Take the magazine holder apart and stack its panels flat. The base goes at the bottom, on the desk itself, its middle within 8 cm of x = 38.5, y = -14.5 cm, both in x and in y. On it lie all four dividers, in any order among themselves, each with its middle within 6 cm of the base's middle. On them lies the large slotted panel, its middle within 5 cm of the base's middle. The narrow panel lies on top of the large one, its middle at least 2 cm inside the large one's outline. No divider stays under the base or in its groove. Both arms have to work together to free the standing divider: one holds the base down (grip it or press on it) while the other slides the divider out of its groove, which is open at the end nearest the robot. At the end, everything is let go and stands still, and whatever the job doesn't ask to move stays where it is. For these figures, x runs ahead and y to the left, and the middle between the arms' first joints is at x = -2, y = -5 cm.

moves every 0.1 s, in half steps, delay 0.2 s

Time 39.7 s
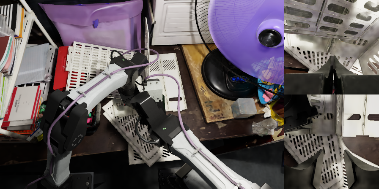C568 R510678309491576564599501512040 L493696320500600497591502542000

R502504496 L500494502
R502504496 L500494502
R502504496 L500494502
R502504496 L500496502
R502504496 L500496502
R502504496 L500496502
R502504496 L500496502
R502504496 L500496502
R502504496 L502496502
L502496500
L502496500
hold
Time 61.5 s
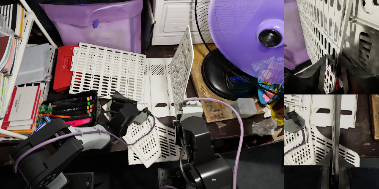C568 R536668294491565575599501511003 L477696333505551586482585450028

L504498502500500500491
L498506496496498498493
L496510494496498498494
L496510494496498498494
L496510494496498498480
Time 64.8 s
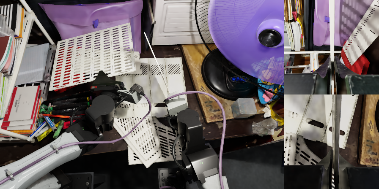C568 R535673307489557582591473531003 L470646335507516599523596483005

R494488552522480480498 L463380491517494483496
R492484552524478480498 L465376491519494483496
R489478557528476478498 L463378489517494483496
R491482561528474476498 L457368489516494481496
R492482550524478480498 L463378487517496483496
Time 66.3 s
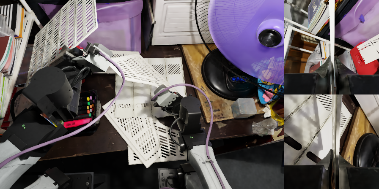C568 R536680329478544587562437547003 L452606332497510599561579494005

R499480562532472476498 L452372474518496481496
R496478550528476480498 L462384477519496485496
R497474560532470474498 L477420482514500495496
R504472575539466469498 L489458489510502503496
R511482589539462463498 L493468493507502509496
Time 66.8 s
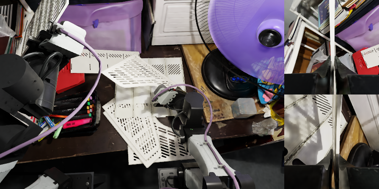C568 R538682335473541587551429549003 L446591330494506600571570500005

R510472601545458461498 L491458493511500507496
R507452611553452460498 L489452493513500507496
R507448611555450458498 L489448491516500505496
R498452578547462468498 L489448491516500505496
R495462566541464469498 L491454491515500507496
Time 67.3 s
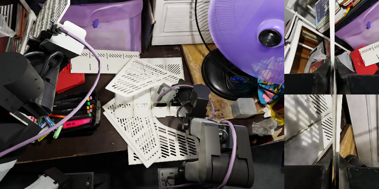C568 R543688349463536585527416547003 L446592330495509599572569498005

R493472560536466471498 L493464493514500505496
R503482564532468472498 L493472493510500503496
R502486546526476478498 L494480494508500501496
R497488536522478482498 L496488496
R495490534519478483498 L500496498
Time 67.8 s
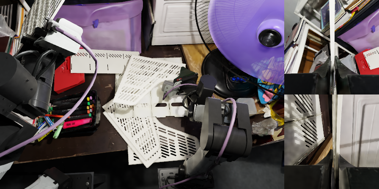C568 R545686360454529584507407536003 L446588329495504600570571501005

R499494536517480483498
R501496534515484485498 L502506502
R500500528513484487498 L502508502
R498506526511484489498 L502508502
R500510524509486489498 L502508502
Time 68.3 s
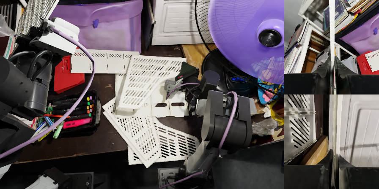C568 R546684366449525582495404527003 L445585329494501600571571503005

R500510522509488491498 L502506502
R499508516507488493498 L502508502
R497508512504490494498 L502508502
R497508510502492496498 L502506502
R497508510502494498498 L502506502
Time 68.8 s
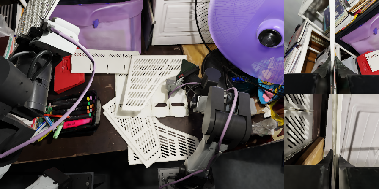C568 R547685368446524581489403522003 L445585329495501600571571503005

R497510510 L502506502
R497510508 L502506500
R498508506 L500506500
R498502504 L500506502
L500506500
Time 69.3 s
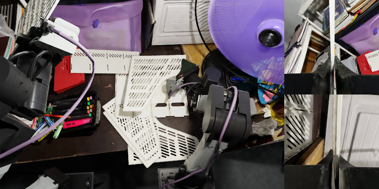C568 R546686369445524580488403521003 L445585329495501600571571503005

L502506500
L500506502
L500506502
L500506500
L500506500
L500506500
L500504500
hold
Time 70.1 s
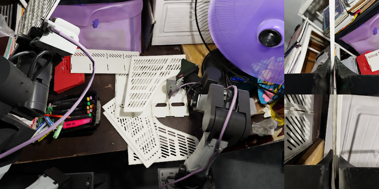C568 R546686370444524579488403521003 L445586329495501600570571503005

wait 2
R508514503500506500498
R514526505500510500498
R514536505498510500498
R514534505498510500498
R514520505488512499514
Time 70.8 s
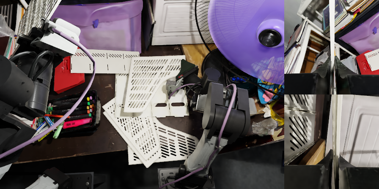C568 R546688370444524580488403521003 L445586329495501600570571503005

R514518503474514498511
R512520501462516497522
R510514499456516495512
R508504497454514492521
R503508492452514492513
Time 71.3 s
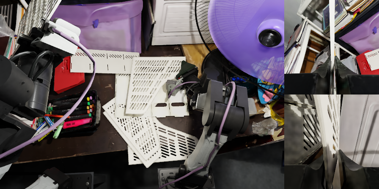C568 R548694371447530579489405529018 L445586329495502600570571503005

R512516479458510493511
R519520465464508493500
R530516456474506494500
R536502457485506493500
R543490459493504493500
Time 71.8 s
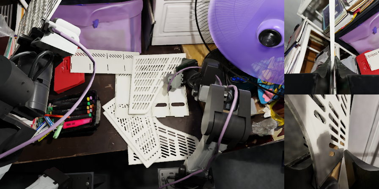C568 R549695371451548573489414550042 L445586329495502600570571503005

R540490455494502496500
R538498449494502496500
R535502445492500497500
R517482443494496500500
R511464443494494502500
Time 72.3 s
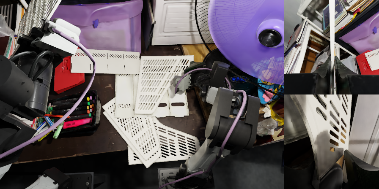C568 R559695366456551574489415552042 L445586329495502600570571503005

R505444440494494502500
R501434440494494504500
R491438433489504511500
R484446428484514519500
R474452424480526526500
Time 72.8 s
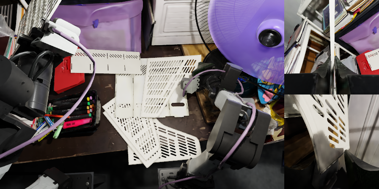C568 R564687361457551574488415551042 L445586329495502600570571503005

R472464420473534534500
R479488436474530528500
R486510453476522518500
R489532463477514512500
R491538465479510508500
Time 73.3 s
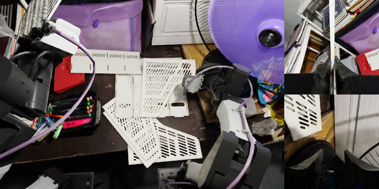C568 R563671353460547579502415552042 L445586329495502600570571503005

R490530469483508507500
R490526471486506505500
R492518477488504503500
R495504488494502500500
R498498494
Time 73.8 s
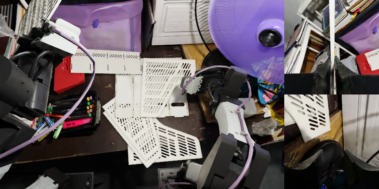C568 R562675349462552577510420559042 L445586329495502600570571503005

hold
hold
hold
hold
hold
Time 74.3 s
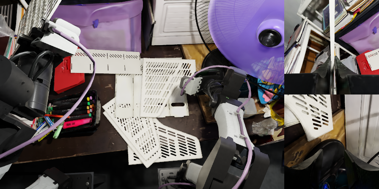C568 R562675348463553576510421560042 L445586329495502600570571503005

R470496502500502502500
R442492503500506502500
R423486504500510504500
R427476512504516502500
R436472517506522502500
R440474517506524504500
R440476517506526504500
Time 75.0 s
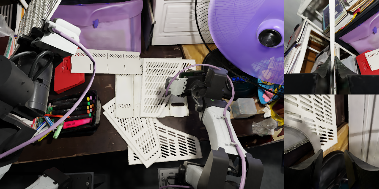C568 R546676346461556573511424564042 L445586329495502600570571503005

R440474519506528504500
R442474519508528505500
R442472521508528505500
R442470525510528505500
R441470529509528507500
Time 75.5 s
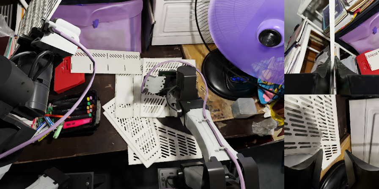C568 R528675346465558574516426565042 L445586329495502600570571503005

R437472535511528507500
R433474541511528507500
R433478539511526507500
R431480541511524507500
R429482540513524509500
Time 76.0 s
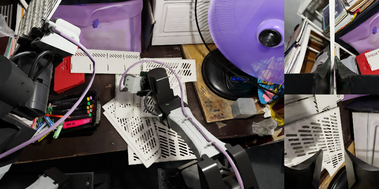C568 R512676344471559575521427566042 L445586329495502600570571503005

R427484538513524509500
R421488536511524509500
R419488538511524509500
R423490538511524511500
R437504537509520509500
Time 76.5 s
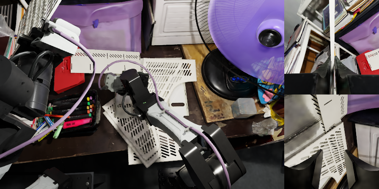C568 R496678345476559577526428564042 L445586329495502600570571503005

R453514536509518507500
R463516537510516505500
R471506536509512507500
R473498536511510507500
R473494538513508509500
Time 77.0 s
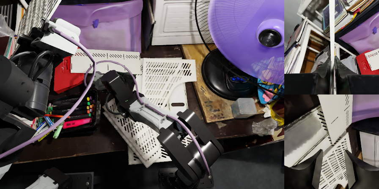C568 R486683347480560578530428563042 L445586329495502600570571503005

R473498538511508507500
R473502534511506507500
R473500534511506507500
R473500534511506507500
R475500534512506505500
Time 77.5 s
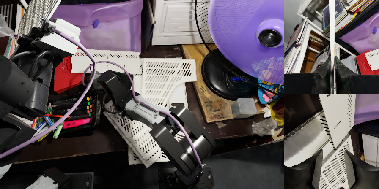C568 R484686349481559578531428562042 L445586329495502600570571503005

R477498532510506505500
R482492531510506505500
R484488529509506507500
R486490527509506507500
R486492525510506505500
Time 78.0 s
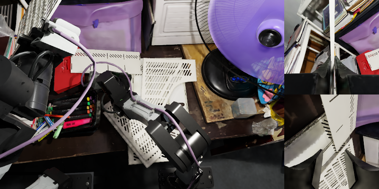C568 R482688350481559579531428562042 L445586329495502600570571503005

R486492525510506505500
R488492521508504505500
R493492513506502502500
R497494508
R500498504
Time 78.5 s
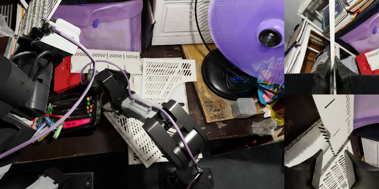C568 R480687352481556581534427559042 L445586329495502600570571503005

hold
hold
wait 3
R499516510
R496530520
R493536532
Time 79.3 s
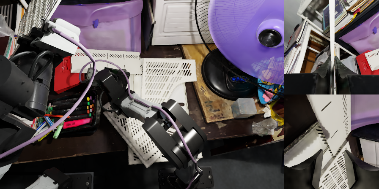C568 R480686353481555582535426558042 L445586329495501600570571503005

R491534537
R492522546
R492514550
R490514549
R486518547
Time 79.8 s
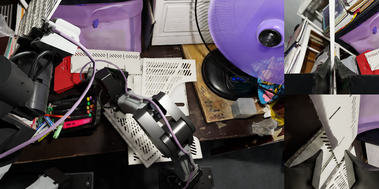C568 R478694358483556581535426558042 L445586329495501600570571503005

R489514531500494502486
R493508517498494502486
R496502506498492500491
R496498506500494502500
R498500506500494500500
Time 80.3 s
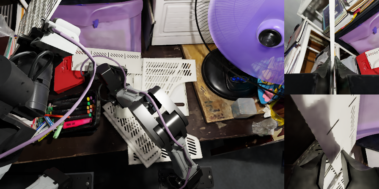C568 R477697365484555582536426556028 L445586329495501600570571503005

R498500506500494500500
R498500504498494500486
R498500504500496502486
R498500502500498500491
R500508496496498502495
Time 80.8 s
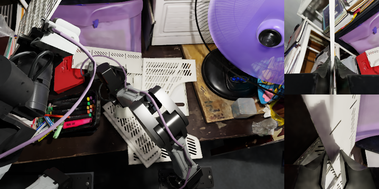C568 R477696366483554582535425557022 L445586329495501600570571503005

R500510494496500502495
R500510494496500502495
R500510494496500502481
R500510494
R500512494
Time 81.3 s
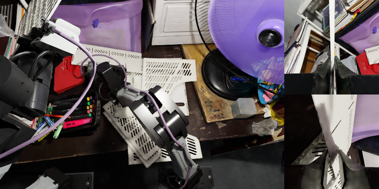C568 R477695366482553583534424556019 L445586329495501600570571503005

R501512492494500502490
R501512492494500502490
R501506492502498498490
R499498492508496497490
R498490494517494493490
R497486492521492492490
R497478492527492488490
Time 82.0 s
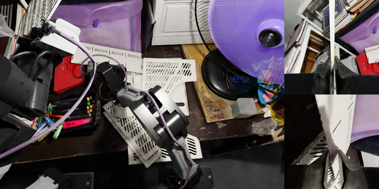C568 R477694367482551584534423554017 L445586329495501600570571503005

R498472494529494486485
R494466494533494487486
R489464491535492485489
R473454488531480482490
R457448487526470480493
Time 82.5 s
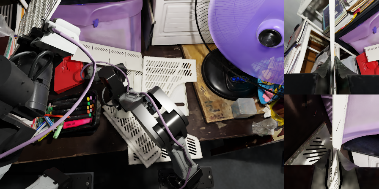C568 R477691368480539590529415544009 L445586329495501600570571503005

R452436476514470475500
R448414470511470467500
R451392460507478458500
R451376456506486452497
R439388463507496458497
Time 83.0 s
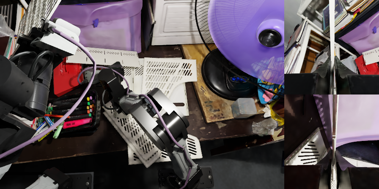C568 R473685366473534590518410540005 L445586329495501600570571503005

R436404473513508467497
R437424485516520475497
R440444495520526481497
R462468501517528483497
R468482499513530485497
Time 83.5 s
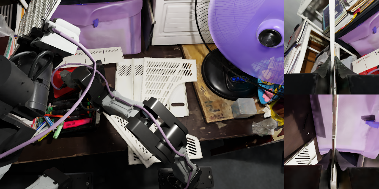C568 R457672360470539587502409542005 L445586329495501600570571503005

R470474500515530487497
R462458501519528493497
R478456496518524495497
R486460495516524495497
R492462497515524493497
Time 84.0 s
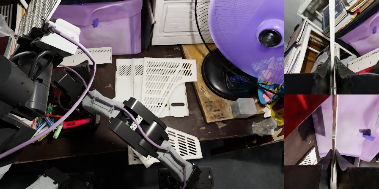C568 R443674360479538590499408539005 L445586329495501600570571503005

R490462501516522495497
R490462497514520495497
R493464493514518495497
R493464493514518495497
R494464494514518495497
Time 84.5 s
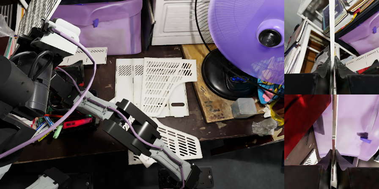C568 R438673360483537591500408538005 L445586329495501600570571503005

R494464494516518495497
R496464494516518495497
R502464494514516495497
R508462495514516495497
R512460495514516497497
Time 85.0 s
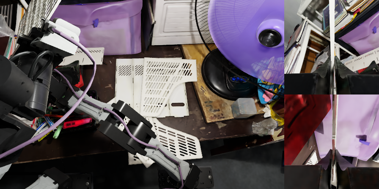C568 R434673360485537592500407537005 L445586329495501600570571503005

R512460497514516497497
R510460497514514497497
R508460497514514497497
R510466497514512497497
R510474497512510497497
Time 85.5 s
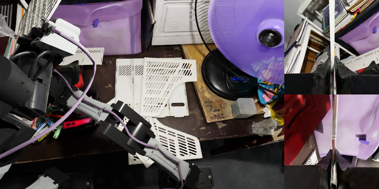C568 R434673360486537592500407537005 L445586329495501600570571503005

R512484501508508497497
R510488503506506498497
R508492505504504498497
R504494502
hold
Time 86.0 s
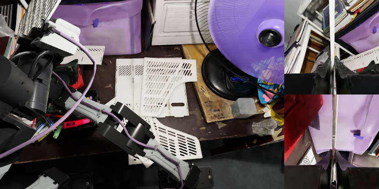C568 R435669359491532594501405532005 L445586329495501600570571503005

hold
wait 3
R500514500
R500526500
R500538500
R502552500
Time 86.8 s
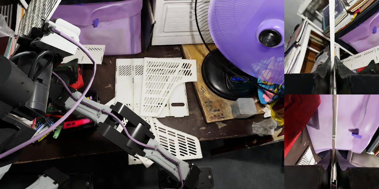C568 R435668359492531595502405531005 L445586329495501600570571503005

R502554498488500495514
R502548498478500494510
R502534496470498494521
R500522494466498497512
R503526492462498497522
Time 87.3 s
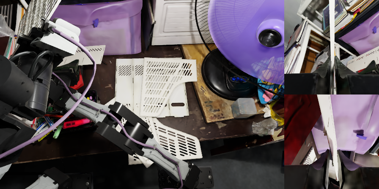C568 R434672360493533594501406533017 L445586329495501600570571503005

R507538493458498495514
R516550479461498491510
R523554466467498487500
R526548452475498488500
R523532444481498492500
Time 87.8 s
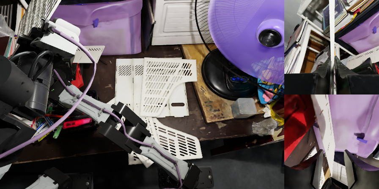C568 R432668360491543590504410543040 L445586329495501600570571503005

R523514442484498495500
R515480441490498503500
R508452448495498510500
R509446463497500510500
R512456471495500508500
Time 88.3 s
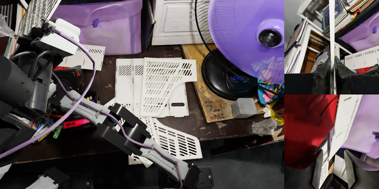C568 R437680353496552585496415552041 L445586329495501600570571503005

R516468471496502504500
R519474467
R519474463
R519468463
R520466470
